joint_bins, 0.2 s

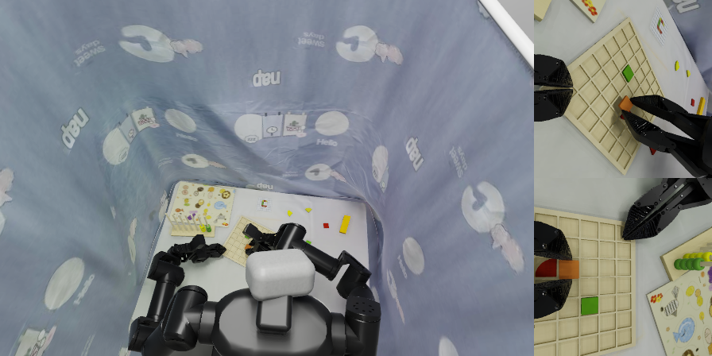R joints -41 -15 66 -98 -38 67 2, 384 123 30, 20 49 -85, 92 -38 0, 24. L joints 14 29 6 -94 -4 4 -65, 367 239 15, 34 -72 -61, -91 -42 -1, 0. Camera -95 15 1438, 52 3 -85, 8 -100 1

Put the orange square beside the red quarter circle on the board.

128 128 128 128 128 128 128 0 128 128 128 128 128 128 128 0
